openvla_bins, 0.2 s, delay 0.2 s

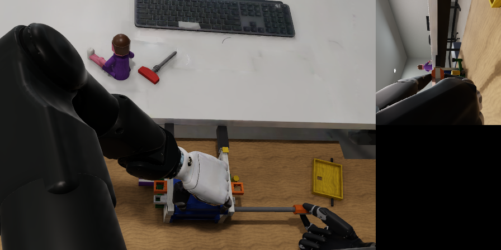R 233 168 840, -51 -74 43, -14 57 81, 16, tips -22 94 166, -23 134 173, -27 102 120, -46 104 116, -64 103 111. L 27 158 782, -11 61 79, 99 5 10, 64, tips -6 78 167, -6 156 177, 7 99 121, 26 105 118, 44 109 116. Camera 713, 14 -57 -81

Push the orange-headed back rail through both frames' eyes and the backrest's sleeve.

129 128 128 128 128 128 0 128 128 128 128 128 128 128 128 128 128 128 128 128 128 128 128 128 128 128 128 128 52 128 128 128 128 128 128 128 128 128 128 128 128 128 128 128
